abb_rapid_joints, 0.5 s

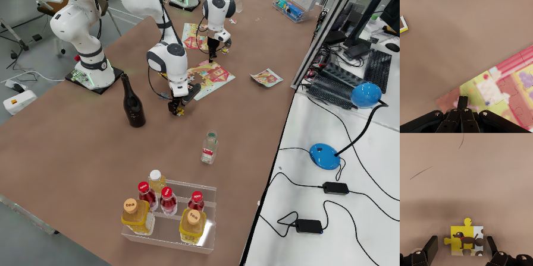R joints 10 19 -6 -141 11 162 0, 476 -507 16, 0 1 -100, -10 -100 -1, 72. L joints -55 55 3 -74 -3 128 -88, 455 -56 14, -1 1 -100, 62 -79 -2, 0. Camera 851 -1140 873, -20 53 -82, 90 44 6
T_ROB_R: MoveAbsJ [9.9,19.4,-6.4,-141.0,10.5,161.9,-0.1], vmax, fine, tool0;
T_ROB_R: g_MoveTo 71.9;
T_ROB_L: MoveAbsJ [-55.4,55.1,3.4,-74.2,-2.8,128.4,-88.3], vmax, fine, tool0;
T_ROB_L: g_MoveTo 0.0;

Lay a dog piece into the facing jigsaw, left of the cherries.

T_ROB_R: MoveAbsJ [9.6,20.5,-6.1,-141.0,10.8,162.8,-0.4], vmax, fine, tool0;
T_ROB_R: g_MoveTo 72.2;
T_ROB_L: MoveAbsJ [-55.4,56.1,3.3,-74.5,-2.8,129.9,-88.1], vmax, fine, tool0;
T_ROB_L: g_MoveTo 0.2;
